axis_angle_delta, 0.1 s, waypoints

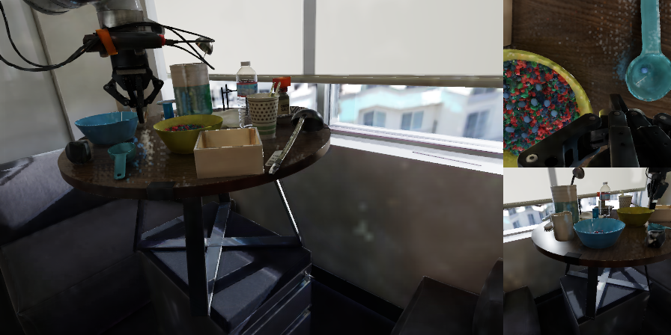R 469 -24 99, 0 0 -100, -76 65 0, 0. Camera 74 -625 235, 74 55 -38, 58 -82 -6

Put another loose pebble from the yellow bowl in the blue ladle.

position: 0.6 0.0 0.4; rotation: -0.85 -0.21 -0.49 0.7
